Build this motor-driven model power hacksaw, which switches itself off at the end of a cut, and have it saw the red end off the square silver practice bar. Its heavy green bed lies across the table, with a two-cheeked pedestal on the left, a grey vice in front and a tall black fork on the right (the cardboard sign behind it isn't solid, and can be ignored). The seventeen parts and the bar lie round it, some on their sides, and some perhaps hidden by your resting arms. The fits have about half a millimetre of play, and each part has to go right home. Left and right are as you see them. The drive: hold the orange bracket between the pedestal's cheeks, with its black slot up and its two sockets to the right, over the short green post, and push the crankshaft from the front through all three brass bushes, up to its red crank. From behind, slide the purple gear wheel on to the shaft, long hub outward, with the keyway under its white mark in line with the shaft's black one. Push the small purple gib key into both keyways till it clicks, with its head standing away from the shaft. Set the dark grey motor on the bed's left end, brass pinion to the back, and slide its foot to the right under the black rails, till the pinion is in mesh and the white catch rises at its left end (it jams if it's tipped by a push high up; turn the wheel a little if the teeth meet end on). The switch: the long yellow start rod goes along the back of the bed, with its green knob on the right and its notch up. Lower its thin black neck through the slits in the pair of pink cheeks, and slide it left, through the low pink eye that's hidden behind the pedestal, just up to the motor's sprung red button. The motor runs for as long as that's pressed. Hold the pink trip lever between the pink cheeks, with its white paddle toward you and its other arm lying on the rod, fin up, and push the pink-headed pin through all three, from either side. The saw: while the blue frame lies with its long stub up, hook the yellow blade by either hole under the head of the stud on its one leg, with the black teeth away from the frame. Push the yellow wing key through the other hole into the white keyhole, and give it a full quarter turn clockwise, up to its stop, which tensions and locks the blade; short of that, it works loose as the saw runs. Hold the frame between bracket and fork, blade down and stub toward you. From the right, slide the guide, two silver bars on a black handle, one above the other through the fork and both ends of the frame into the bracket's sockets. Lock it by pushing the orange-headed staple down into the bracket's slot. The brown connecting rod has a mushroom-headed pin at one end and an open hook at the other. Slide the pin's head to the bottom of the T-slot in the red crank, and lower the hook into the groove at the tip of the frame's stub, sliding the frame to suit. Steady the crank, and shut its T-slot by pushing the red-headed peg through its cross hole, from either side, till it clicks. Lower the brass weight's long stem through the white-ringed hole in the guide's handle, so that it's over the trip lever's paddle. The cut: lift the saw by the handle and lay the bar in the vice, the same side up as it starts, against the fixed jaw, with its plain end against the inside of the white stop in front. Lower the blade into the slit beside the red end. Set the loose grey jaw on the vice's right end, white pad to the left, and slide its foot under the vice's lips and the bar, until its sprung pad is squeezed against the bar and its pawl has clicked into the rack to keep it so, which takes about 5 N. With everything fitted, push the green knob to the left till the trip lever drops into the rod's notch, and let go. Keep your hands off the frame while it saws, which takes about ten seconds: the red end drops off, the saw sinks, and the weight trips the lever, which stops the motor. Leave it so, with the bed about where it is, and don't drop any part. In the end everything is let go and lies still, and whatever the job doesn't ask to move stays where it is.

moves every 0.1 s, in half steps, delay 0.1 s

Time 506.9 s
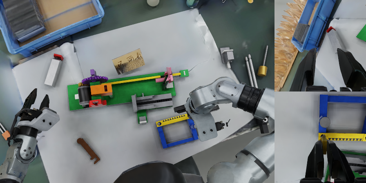C580 R537694266505599485404501473006e573630260 L427680282509537592556575464033e428635204

R501504502
R502506501
R500508500
R498508499
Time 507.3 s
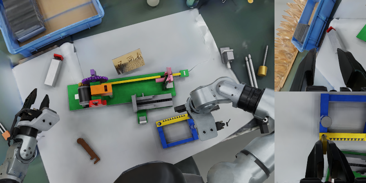C580 R538695266505599485404501473005e573630260 L427680282509537592556575464033e428635204

R498508499
R500508500
R500508500
R500510500
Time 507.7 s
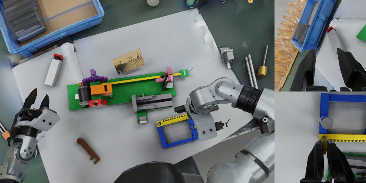C580 R538696266505599485404501473006e573631260 L427680282509537592556575464033e428635204

R500506500
R500506500
R500508500
R500510500
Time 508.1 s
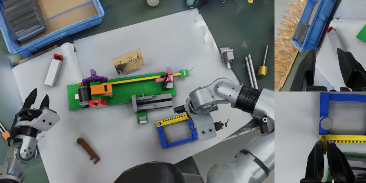C580 R538697266505599485404501473006e573632260 L427680282509537592556575464033e428635204

R499510502
R500510500
R498512499
R500508500
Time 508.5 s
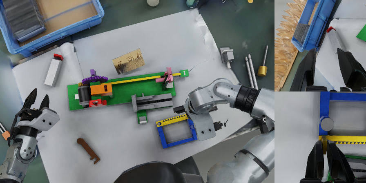C580 R538699266505599484404501473005e573633260 L427680282509537592556575464033e428635204

R500504500
hold
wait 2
R500502500500516500495
R500502500501530502495
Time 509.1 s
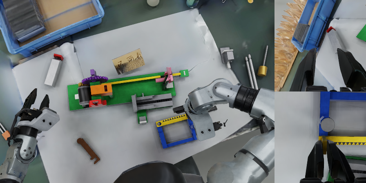C580 R538699266505599484404501474006e573633260 L427680282509537592556575464033e428635204

R500502500499540502495
R498502499500542500495
R500502500501542498495
R498502499500544500495
